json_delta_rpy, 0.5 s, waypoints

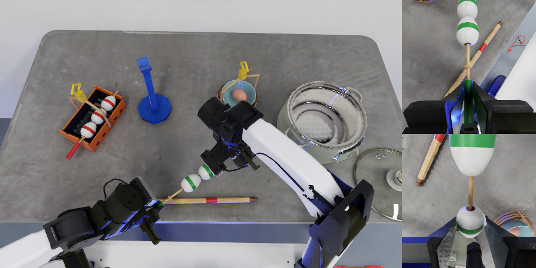R 306 -108 146, 19 -17 -97, 79 61 5, 41. L 151 96 132, 37 -49 -79, -80 -60 0, 13. Camera -6 -1 852, 45 -1 -89, 1 -100 2

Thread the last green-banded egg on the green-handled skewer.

{"right": {"position": {"x": -16.7, "y": 21.1, "z": -1.4}, "rotation": {"roll": -0.6, "pitch": -0.4, "yaw": -0.2}, "grip": 0.40}, "left": {"position": {"x": -0.3, "y": 0.5, "z": -0.6}, "rotation": {"roll": -0.3, "pitch": 0.0, "yaw": -0.2}, "grip": 0.00}}
